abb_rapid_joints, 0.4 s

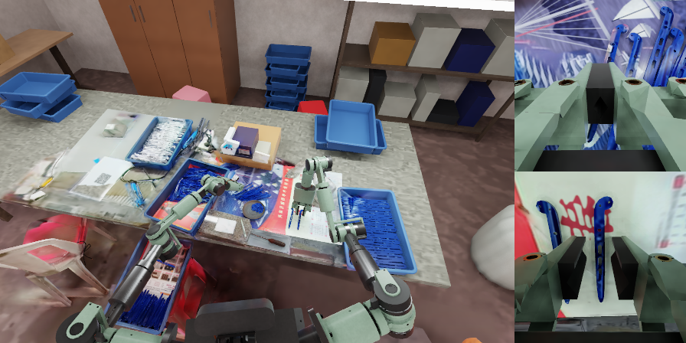R joints 157 -80 -82 -57 12 128 29, 565 -302 32, -9 4 -100, -35 -94 0, 21. L joints 11 96 -31 -27 -65 47 1, 776 -5 26, 46 -44 -77, -70 -71 -1, 0. Camera -127 -47 1181, 65 -4 -76, -9 -100 -3
T_ROB_R: MoveAbsJ [156.7,-80.1,-81.9,-56.8,12.1,128.1,29.2], vmax, fine, tool0;
T_ROB_R: g_MoveTo 21.5;
T_ROB_L: MoveAbsJ [11.0,96.3,-30.7,-27.3,-64.8,47.2,1.1], vmax, fine, tool0;
T_ROB_L: g_MoveTo 0.0;

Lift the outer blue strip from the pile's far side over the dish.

T_ROB_R: MoveAbsJ [159.1,-79.7,-81.8,-57.2,11.9,130.9,29.5], vmax, fine, tool0;
T_ROB_R: g_MoveTo 22.1;
T_ROB_L: MoveAbsJ [10.9,96.4,-30.7,-27.2,-64.9,47.2,1.1], vmax, fine, tool0;
